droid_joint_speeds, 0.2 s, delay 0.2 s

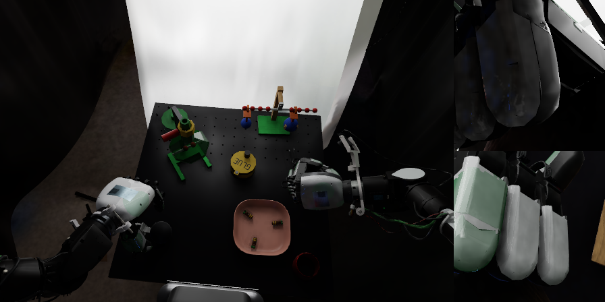R joints -43 -67 97 -77 74 -80, 498 -186 52, 47 16 -87, 32 -95 0, 33, tips 38 102 71, 40 43 76, 24 75 5, 40 72 -8, 55 71 -20. L joints 48 -39 27 -60 -43 102, 329 156 69, -7 -50 -87, 99 -15 0, 66, tips 15 -118 83, 16 -26 86, 14 -73 18, 31 -74 7, 48 -74 -3. Camera 138 -16 740, 51 3 -86, 7 -100 1

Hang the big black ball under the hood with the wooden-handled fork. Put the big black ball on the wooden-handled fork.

[-0.18, -0.08, 0.03, 0.12, 0.00, -0.17, 0.57, 0.000, 0.000, 0.000, 0.000, 0.000, 0.000, 0.000, 0.000, 0.000, 0.000, 0.000, 0.000, 0.000, 0.000, 0.000, 0.18, -0.24, 0.10, 0.11, -0.21, -0.10, 0.24, 0.000, 0.000, 0.000, 0.000, 0.000, 0.000, 0.000, 0.000, 0.000, 0.000, 0.000, 0.000, 0.000, 0.000, 0.000]
